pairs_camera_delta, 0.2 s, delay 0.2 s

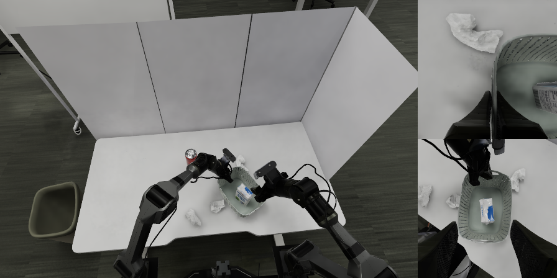R 188 169 850, -36 11 93, 77 -53 36, 61. L 88 165 1096, 44 37 82, 56 60 -57, 2. Camera 1074, -2 -57 -82

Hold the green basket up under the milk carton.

R: position x=+1 y=+0 z=+0 rotation rx=-0.1 ry=+0.1 rz=+0.0 grip=+1 | L: position x=+2 y=+4 z=+1 rotation rx=-0.4 ry=+0.6 rz=+0.2 grip=+35
